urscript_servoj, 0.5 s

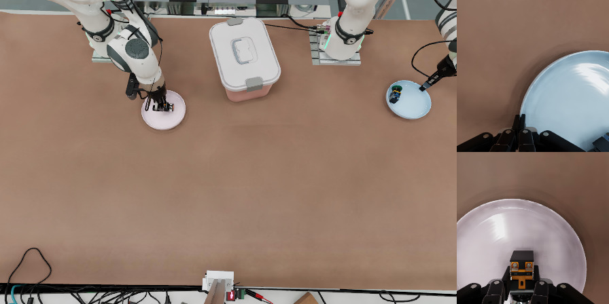R joints 17 12 21 -153 -16 164 147, 310 -251 33, 0 0 -100, -100 8 0, 29. L joints 39 14 19 -150 -34 156 51, 204 869 25, 9 -12 -99, 63 -77 15, 3. Camera 869 26 1056, -33 0 -94, -1 100 0
servoj([0.3000, 0.2063, 0.3695, -2.6684, -0.2736, 2.8571, 2.5675]) # right
rq_move(171) # right
servoj([0.6865, 0.2484, 0.3376, -2.6240, -0.5996, 2.7304, 0.8830]) # left
rq_move(246) # left

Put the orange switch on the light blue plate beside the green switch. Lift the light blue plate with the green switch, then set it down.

servoj([0.2981, 0.2031, 0.3708, -2.6702, -0.2729, 2.8550, 2.5662]) # right
rq_move(255) # right
servoj([0.6478, 0.1619, 0.3964, -2.6471, -0.4911, 2.6857, 0.7961]) # left
rq_move(255) # left
